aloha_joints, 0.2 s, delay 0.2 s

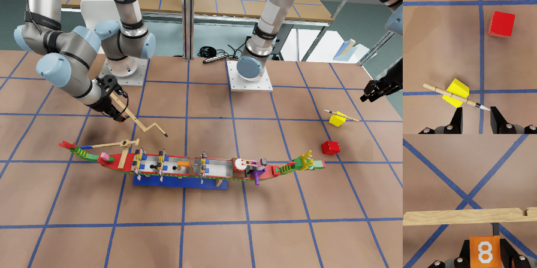R joints 77 -89 129 -117 -82 -147, 378 -287 87, -18 19 -96, 73 68 0, 35. L joints -29 -94 -106 -70 90 61, 356 748 220, 0 0 -100, 1 -100 0, 33. Camera 816 17 706, -50 7 -86, 2 100 6
[-0.501, -1.640, -1.843, -1.222, 1.565, 1.068, 0.37, 1.343, -1.562, 2.244, -2.043, -1.434, -2.569, 0.40]

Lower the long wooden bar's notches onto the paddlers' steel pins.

[-0.501, -1.640, -1.843, -1.222, 1.565, 1.068, 0.38, 1.345, -1.623, 2.196, -1.935, -1.433, -2.566, 0.00]
